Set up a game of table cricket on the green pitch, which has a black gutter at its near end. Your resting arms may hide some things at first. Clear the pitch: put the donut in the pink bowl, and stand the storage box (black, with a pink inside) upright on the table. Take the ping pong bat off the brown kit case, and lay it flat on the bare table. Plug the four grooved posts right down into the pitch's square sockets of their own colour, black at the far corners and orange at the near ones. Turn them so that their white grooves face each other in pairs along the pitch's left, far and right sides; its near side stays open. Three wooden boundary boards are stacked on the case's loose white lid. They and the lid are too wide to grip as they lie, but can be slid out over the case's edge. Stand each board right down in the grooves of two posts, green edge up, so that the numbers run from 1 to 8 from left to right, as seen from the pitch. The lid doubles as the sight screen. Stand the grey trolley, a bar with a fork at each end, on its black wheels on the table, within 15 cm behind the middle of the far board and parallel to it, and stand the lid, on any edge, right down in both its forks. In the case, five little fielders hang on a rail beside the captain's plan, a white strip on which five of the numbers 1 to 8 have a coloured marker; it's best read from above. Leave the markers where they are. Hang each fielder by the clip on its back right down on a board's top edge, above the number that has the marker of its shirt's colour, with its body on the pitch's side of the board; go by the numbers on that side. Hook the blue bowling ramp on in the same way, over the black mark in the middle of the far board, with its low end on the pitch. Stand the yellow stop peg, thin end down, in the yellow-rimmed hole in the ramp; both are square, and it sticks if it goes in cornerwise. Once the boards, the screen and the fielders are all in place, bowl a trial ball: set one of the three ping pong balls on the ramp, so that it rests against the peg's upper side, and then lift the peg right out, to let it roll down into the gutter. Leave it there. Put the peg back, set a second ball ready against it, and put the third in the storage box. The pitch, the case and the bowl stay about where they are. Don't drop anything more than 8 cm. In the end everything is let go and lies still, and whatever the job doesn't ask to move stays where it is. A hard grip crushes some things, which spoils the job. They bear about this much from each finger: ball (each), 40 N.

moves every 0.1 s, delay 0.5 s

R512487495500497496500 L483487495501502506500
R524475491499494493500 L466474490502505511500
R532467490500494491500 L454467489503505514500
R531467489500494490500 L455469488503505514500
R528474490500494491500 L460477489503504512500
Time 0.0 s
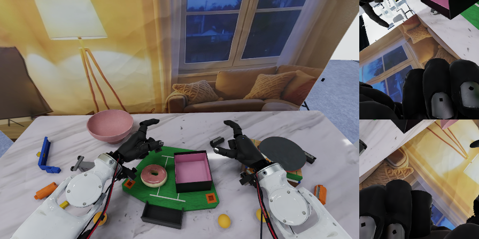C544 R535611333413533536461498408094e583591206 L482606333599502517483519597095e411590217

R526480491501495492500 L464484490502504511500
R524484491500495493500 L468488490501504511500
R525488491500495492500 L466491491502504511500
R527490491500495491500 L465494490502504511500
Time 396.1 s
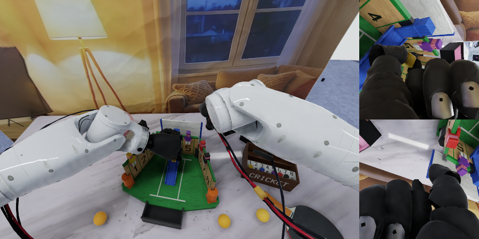C544 R526596343500600500465500406023e589555260 L493615336511580559598500482014e404560257

hold
L500503499501503500490
L500506498501504500490
L498508498500504500490
L499504498
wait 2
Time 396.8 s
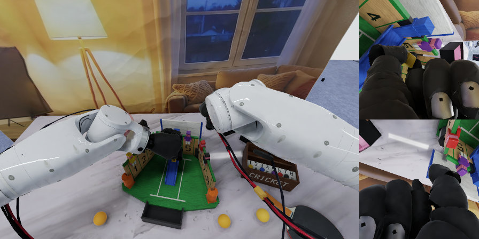C544 R526596343500600500465500406023e589555260 L493615335512579560598500480014e404560257

hold
hold
L500503500
L500506501
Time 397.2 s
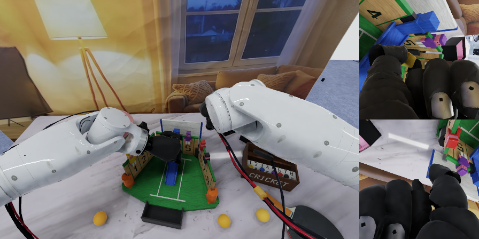C544 R526596343500600500465500406023e589555260 L493617335514579559597500477014e404560257

L500506500
L500507499
L500508499
L500507498
L501507498499500500490
L500508499
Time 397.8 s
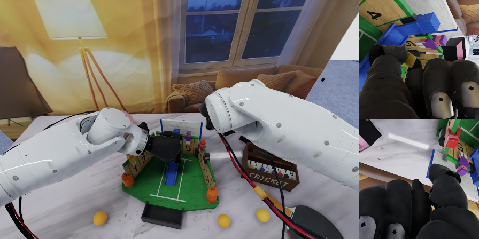C544 R526596343500600500465500406023e589555260 L493618335514579560597500477014e405560257

L500507499
L500507498499499500490
L501508498
L501506499
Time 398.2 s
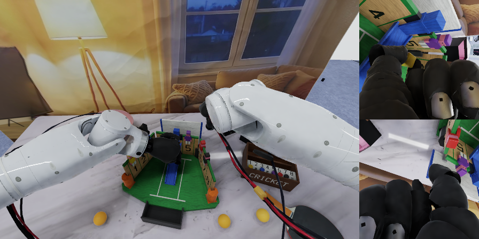C544 R526596343500600500465500406023e589555260 L493620335514579560597500477014e405561257

L501504499
L501502499
L500502499
L500502499
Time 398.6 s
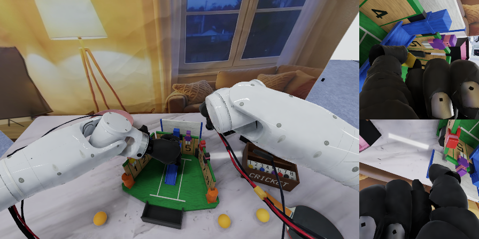C544 R526596343500600500465500406023e589555260 L493623335514579559597500477014e406561257

L500502499
hold
hold
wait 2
L500500500500500500521
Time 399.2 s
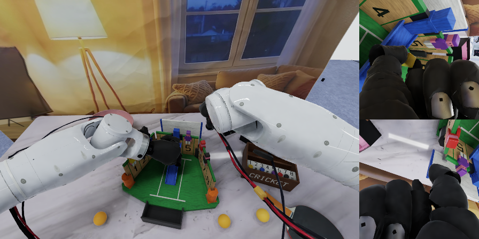C544 R526596343500600500465500406023e589555260 L493623335514579559597500478014e406562257

L500500500500500500521
L500500500500500500514
hold
hold
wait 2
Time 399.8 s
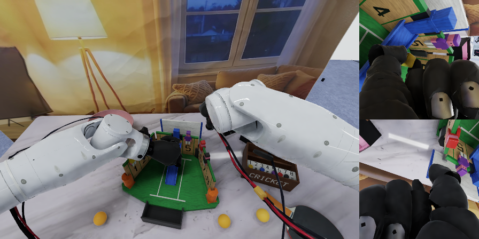C544 R526596343500600500465500406023e589555260 L493623335514580559597500477027e406562257

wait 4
R503501488502494502533 L498489490
R505502475504489504533 L496478480
R508503474504491504514 L494476480
R508503471504490504500 L496487490
R508503466505488505500 L498496498
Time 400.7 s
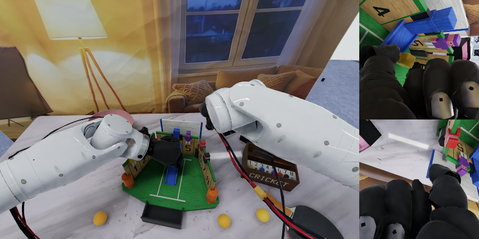C544 R526596343500600500465500406023e591556258 L493623335514580559597500477029e405562256

R509504471504491504500
R508506470504492503500 L498499501
R508505466505490504500 L498499501
R509507464504490504500 L498499501
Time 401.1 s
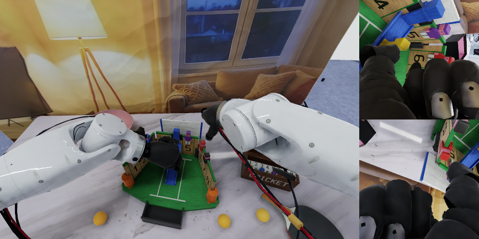C544 R527596334494600506480505402054e600557249 L492617328514579559597500477029e400560254

R510509465503491502500
R509511464503491501500
R509512463503491501500
R509517464502491501500
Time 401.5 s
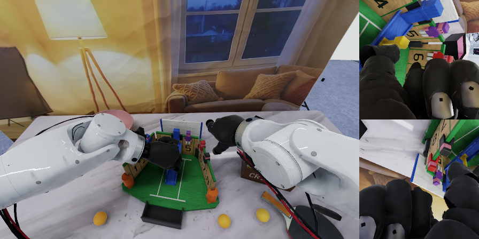C544 R529597321486598512495512401054e611555235 L491617328514580559597500477029e400560253

R509521466501491500500
R509523466500491499500
R507527471499492499500
R506532475498493499500
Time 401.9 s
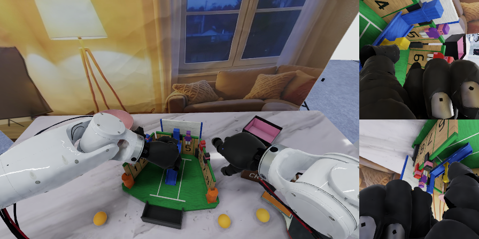C544 R532600308481597517508518402054e619548222 L491616328514580559597500477029e400560253

R507533478498494499500
R507535482498495499500
R506537485498496499500
R504535488498497499500
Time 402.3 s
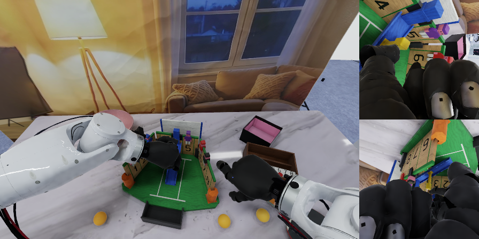C544 R535608295478596516521521404054e622542215 L491616328514580559597500477029e400560253

R502523491
R501519494499499500500
R500518496
R501519496499499500500
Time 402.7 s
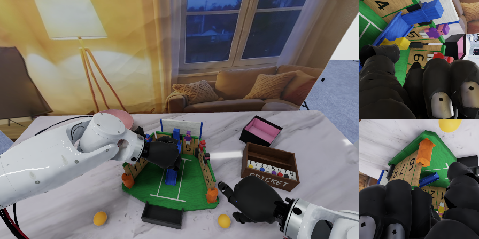C544 R536621288478597513529520406054e622542213 L491616328514580559597500477029e400560253

R500515497
R501512497
R500510497499499500500
R500509498
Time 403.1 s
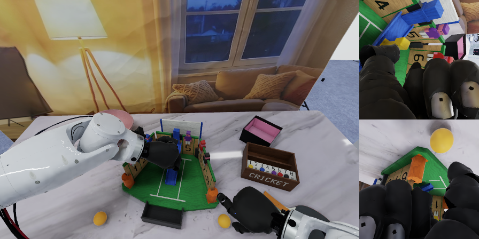C544 R537630286478597512531519407054e621546214 L491616328514580559597500477029e400560253

R500508498
R500508498
R500508498
R501505498
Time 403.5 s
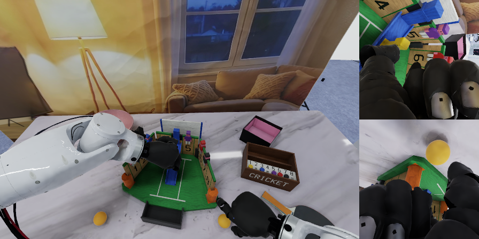C544 R537635285478597511532518407054e620549214 L491616328514580559597500477029e400560253

R501502499
hold
hold
R499508500500499500500
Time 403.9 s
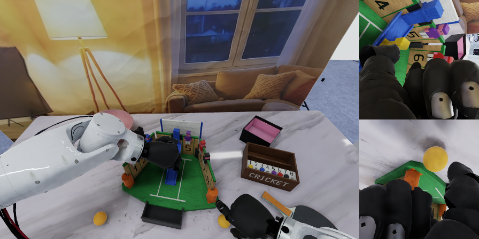C544 R537637285478597511533518407054e620550215 L491616328514580559597500477029e400560253

R498515501
R498516501
R499509500
R499507499
R498508500
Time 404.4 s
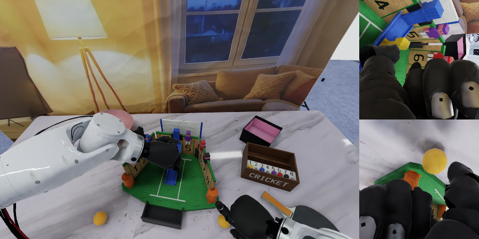C544 R537638285478597511533518407054e619551215 L491616328514580559597500477029e400560253

R498509499
R499508500
R499508500
R499508500
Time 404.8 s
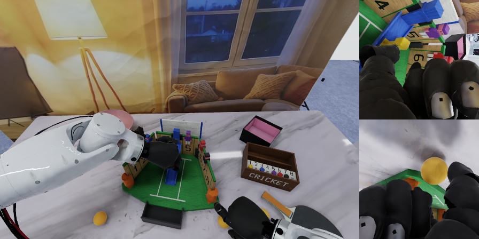C544 R536643285478597511534518407055e618555216 L491616328514580559597500477029e400560253

R499506499
R499503499
hold
hold
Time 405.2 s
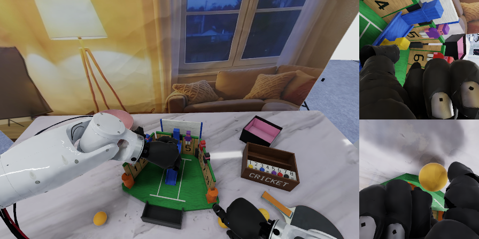C544 R536646286478597511533518407055e617557217 L491616328514580559597500477029e400560253

hold
hold
hold
hold
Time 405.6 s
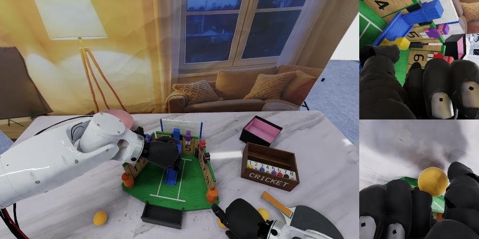C544 R535648286478597510534518407055e616558217 L491616328514580559597500477029e400560253

R500500500500499500460
R500500500500499500460
R501499500500500500468
R500499500500500500468
R500500500500500500468
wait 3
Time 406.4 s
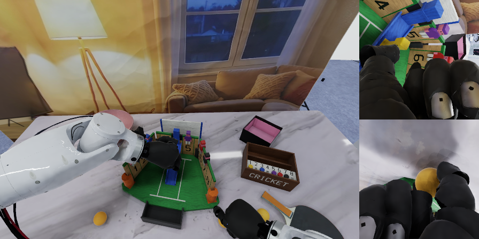C544 R535648285478597510534517408036e616558217 L491616328514580559597500477029e399560253

hold
R499478502 L491483499497494496500
R498456503501499499490 L481466498494488492500
R494451508503498500490 L477471500495488492500
R492458510504497500490 L480484499496490493500
R492463510504497499490 L482491498495490494500
R492463510503497499490 L482493498495490495500
R492463510503497500490 L481493498495490495500
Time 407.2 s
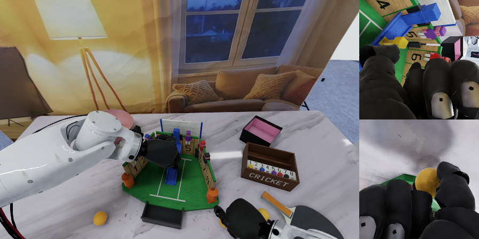C544 R535640285479597510535517408036e618554217 L488609328514582556599493486029e396559251

R493463511504497500490 L480494497495490494500
R490466513505497499490 L479495498495490495500
R487467516506496498490 L478496498495489495500
R486468517506495498490 L478495498495490495500
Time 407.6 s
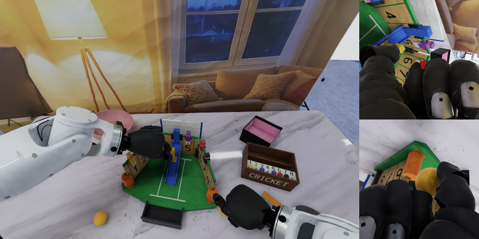C544 R532625289479597512538520410036e620547216 L480603328514584552599483502029e390558244

R483471521507494498490 L476495498495490496500
R480476525508493498490 L473494498494489496500
R480479527509493497490 L473495498494490496500
R481485529509493496490 L484498499497494498500
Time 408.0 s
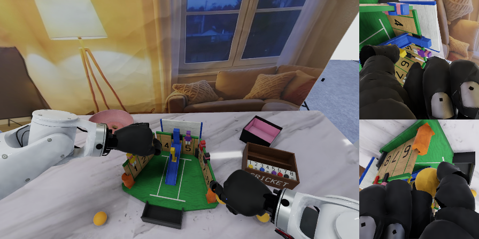C544 R529612293481597517543524413036e621545217 L472600327513587548595475518029e386557238

R479489530509493496490 L495500500
R480492530509494496490
R480496530509494495490
R480501530508494494490
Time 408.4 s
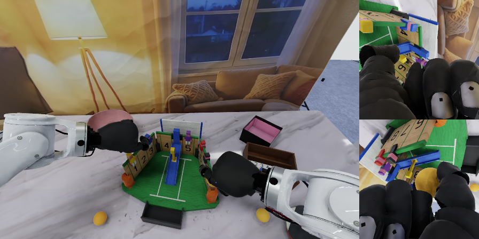C544 R521603302483595525552530420036e618548224 L462597326513590542590472534029e382555233

R480503530508494495490e479517523
R482505530508495495490e478515522
R482506531508496495490
R482506531508495494490
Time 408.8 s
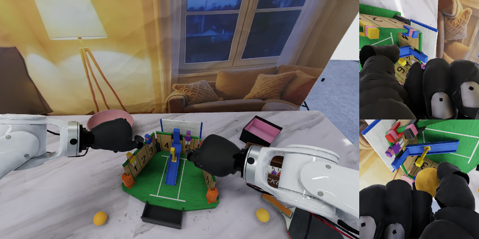C544 R514600314486592536562536431036e612555233 L461597326512590542589472536029e381554231

R482508530507495493490
R484509530507496493490
R485509526506497494490
R490506518503498496490
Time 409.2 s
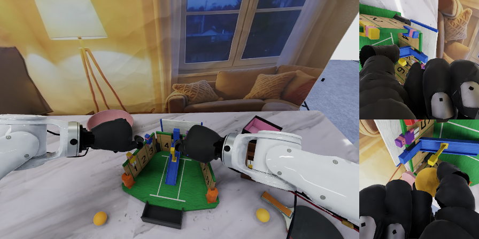C544 R506602326491588546571538440036e604560243 L460597326512590541589472536029e381554231

R493509512502498498490
R495512510502499498490
R496514507501500498490
R496510505501499499490
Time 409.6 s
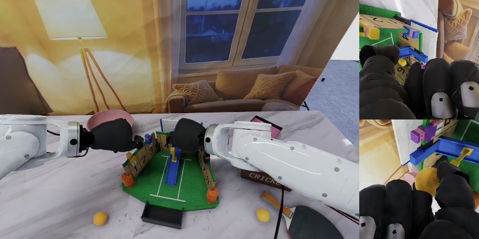C544 R500605338497584554578536449036e595562251 L460597326512590541589472536029e381554231

R497508504
R497507504501500499490
R497506504
R497506503501499499490
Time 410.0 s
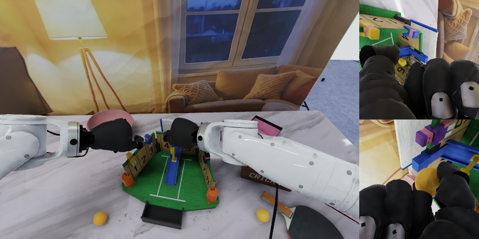C544 R498609342498583556580535451036e590563254 L460597326512590541589472536029e381554231

R498506504
R498504503
R498502501
hold
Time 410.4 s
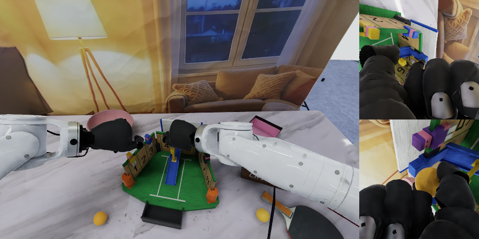C544 R497612344499582557580535452036e588564255 L460597326512590541589472536029e381554231

hold
hold
hold
hold
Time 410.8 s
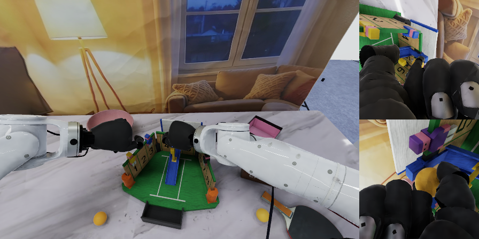C544 R497614345499582558581534453036e587564256 L460597326512590541589472536029e381554231

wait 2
R498507500500500499490
R496513500
R496515499
R498510500
R500508500
R500508500
R500509499
R500508499
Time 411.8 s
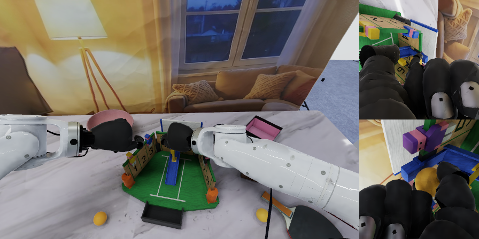C544 R495618345500581558581534453036e585565256 L460597326512590541589472536029e381554231

R500508500
R501509500
R501506499
R500503499
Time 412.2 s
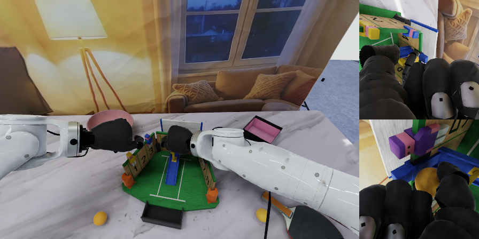C544 R495620345500581558581534453036e584566256 L460597326512590541589472536029e381554231

hold
hold
hold
R500501500500500500516
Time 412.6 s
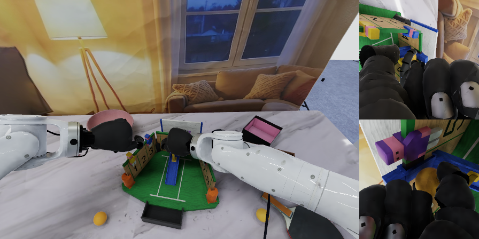C544 R495623345500581558581534453036e583567256 L460597326512590541589472536029e381554231

R500501500500500500516
R500500500500500500512
hold
hold
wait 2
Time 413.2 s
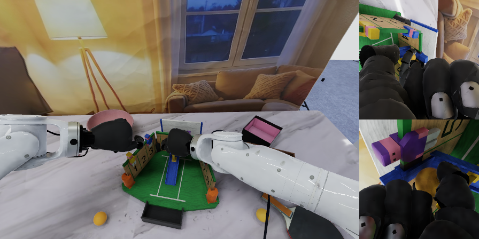C544 R495623345500581558581534453043e583567256 L460597326512590541589472536029e381554231

hold
hold
hold
hold
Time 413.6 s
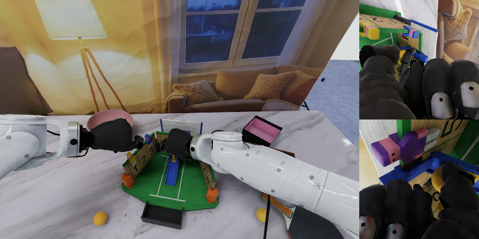C544 R495624345500581558581534453045e583566256 L460597326512590541589472536029e381554231

R500478499
R500456499499502500500
R500462501497508504500
R499482499495512507500
R499499494492514506500
R498499494491514506500
R496497494492514507500
R497498495492515507500
R497499494492514507500
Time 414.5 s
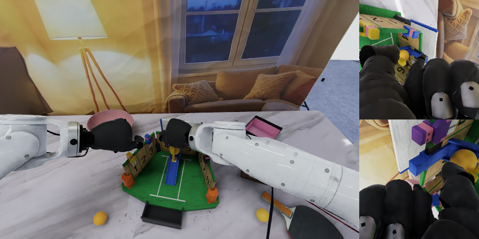C544 R495612345502584554575534443045e585565256 L460597326512590541589472536029e381554231

R497498495492514507500
R497498495492514507500
R496498494492514507500
R497498494492514507500
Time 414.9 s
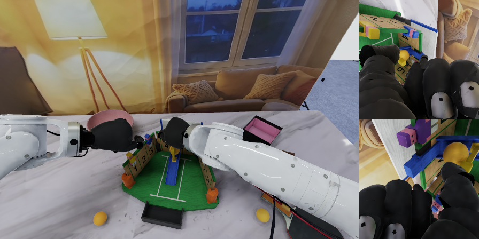C544 R495612343505591542557532424045e583569254 L460597326512590541589472536029e381554231

R497498495492514507500
R497498495492514507500
R497498495491514508500
R497498495491515508500
